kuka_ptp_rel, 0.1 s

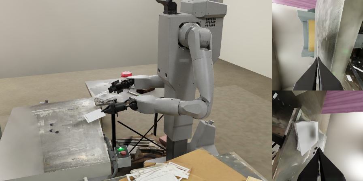R joints 25 5 -13 114 89 -44 26, 382 -450 108, 48 -75 -46, 26 -38 89, 0. L joints 7 30 -47 -102 -56 33 4, 565 32 143, 94 -24 -24, -25 -2 -97, 2. Torso joints -240. Base. Camera 946 1769 932, -31 -89 -34, -94 33 0

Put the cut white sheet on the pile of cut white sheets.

R: PTP_REL {A1 -0.60, A2 0.00, A3 1.16, A4 0.98, A5 2.04, A6 -0.95, A7 1.57}
R: GRIP(0.0)
L: PTP_REL {A1 -1.12, A2 0.63, A3 2.22, A4 -1.67, A5 -0.34, A6 0.56, A7 0.39}
L: GRIP(0.0)
